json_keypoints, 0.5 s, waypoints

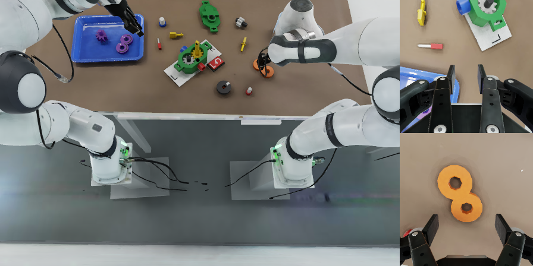R 348 -303 54, 1 1 -100, 33 -94 -1, 83. L 410 252 192, -5 -42 -91, -95 -26 18, 33. Camera -281 14 1001, 31 -1 -95, 1 -100 1
{"right": {"points": [347.7, -304.0, 174.3, 331.2, -254.1, 54.7, 365.7, -351.3, 53.9]}, "left": {"points": [416.1, 301.6, 300.9, 384.5, 244.6, 196.7, 434.9, 258.7, 187.3]}}

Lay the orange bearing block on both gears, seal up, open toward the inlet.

{"right": {"points": [347.7, -304.2, 136.0, 331.1, -254.8, 16.1, 365.6, -352.6, 15.8]}, "left": {"points": [416.4, 301.9, 299.9, 384.7, 244.9, 195.8, 434.9, 258.7, 186.3]}}
